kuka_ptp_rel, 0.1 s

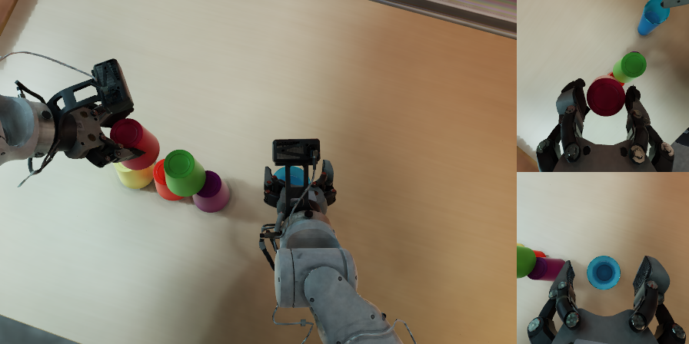R joints -61 -78 36 -97 -73 35 49, 478 38 147, 76 28 -59, 34 -94 -2, 96. L joints 81 -37 -90 -105 28 -38 -61, 429 310 218, 43 -49 -76, -76 -65 -1, 58. Camera 222 25 939, 28 9 -96, 30 -95 0

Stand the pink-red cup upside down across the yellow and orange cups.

R: PTP_REL {A1 -0.35, A2 0.02, A3 0.16, A4 0.51, A5 0.30, A6 -0.23, A7 -1.12}
R: GRIP(96.5)
L: PTP_REL {A1 -0.04, A2 -0.82, A3 0.49, A4 0.96, A5 1.65, A6 -0.65, A7 1.13}
L: GRIP(17.6)
